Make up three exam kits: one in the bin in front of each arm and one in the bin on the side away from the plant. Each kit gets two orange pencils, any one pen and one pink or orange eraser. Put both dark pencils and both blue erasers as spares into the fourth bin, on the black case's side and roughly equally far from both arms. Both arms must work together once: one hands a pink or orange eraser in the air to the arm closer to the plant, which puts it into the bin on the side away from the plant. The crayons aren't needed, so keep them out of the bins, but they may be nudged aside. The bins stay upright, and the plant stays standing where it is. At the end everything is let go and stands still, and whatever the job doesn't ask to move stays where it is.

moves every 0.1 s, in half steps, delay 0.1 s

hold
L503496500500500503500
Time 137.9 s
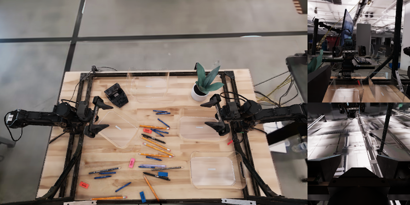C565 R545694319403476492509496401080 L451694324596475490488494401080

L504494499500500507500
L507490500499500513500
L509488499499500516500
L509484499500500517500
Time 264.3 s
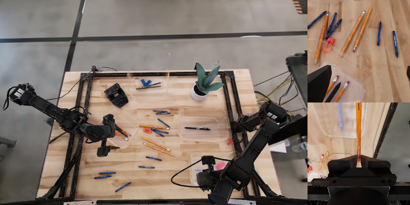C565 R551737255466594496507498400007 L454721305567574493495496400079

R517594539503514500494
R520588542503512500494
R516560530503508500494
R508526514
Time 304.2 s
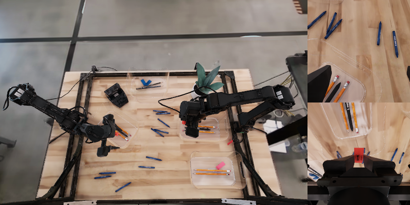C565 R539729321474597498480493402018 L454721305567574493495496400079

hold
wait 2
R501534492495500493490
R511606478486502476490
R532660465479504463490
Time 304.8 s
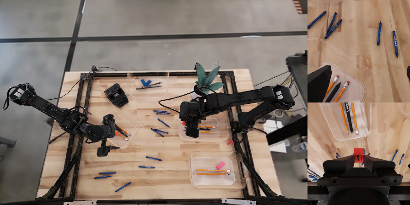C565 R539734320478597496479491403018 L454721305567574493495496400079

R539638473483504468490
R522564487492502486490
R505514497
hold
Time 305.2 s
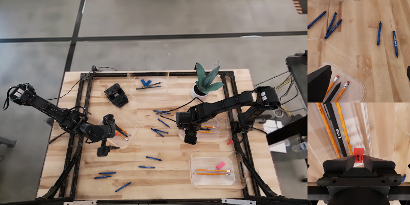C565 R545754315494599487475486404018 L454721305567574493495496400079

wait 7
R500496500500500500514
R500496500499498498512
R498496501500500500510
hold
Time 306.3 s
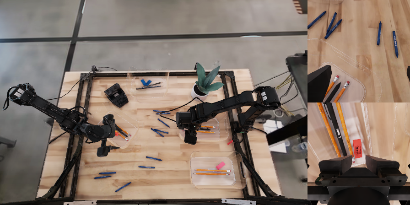C565 R545753315494599487475486404029 L454721305567574493495496400079

hold
hold
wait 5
R501484502501498502500
R509444506509496506500
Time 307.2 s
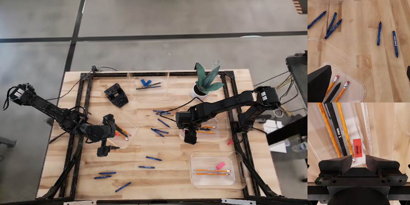C565 R545753315494599487475486404029 L454721305567574493495496400079

R519398513518492512500
R533376519522490514500
R544386521521492512500
R535422515514496510500
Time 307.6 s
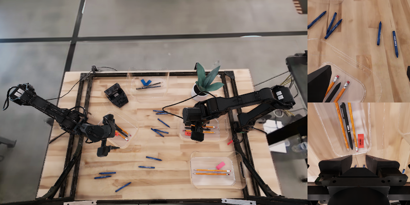C565 R550734318487599498481495402029 L454721305567574493495496400079

R516466506506498505500
R504492502
hold
hold
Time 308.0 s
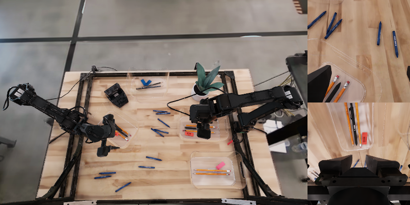C565 R553727320483599502483499402029 L454721305567574493495496400079

hold
hold
hold
hold
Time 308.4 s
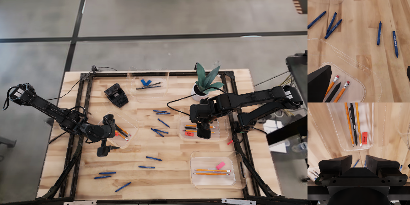C565 R553727320483599502483499402029 L454721305567574493495496400079

hold
hold
hold
hold
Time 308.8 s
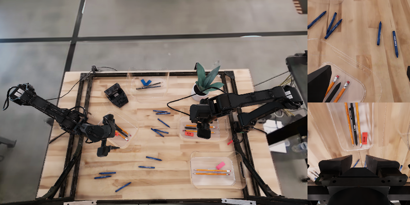C565 R553727320483599502483499402029 L454721305567574493495496400079

hold
hold
hold
hold
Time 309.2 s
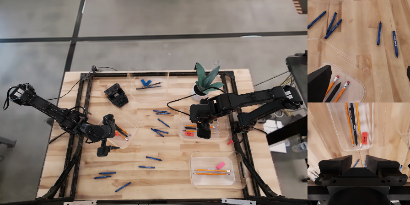C565 R553727320483599502483499402029 L454721305567574493495496400079

done
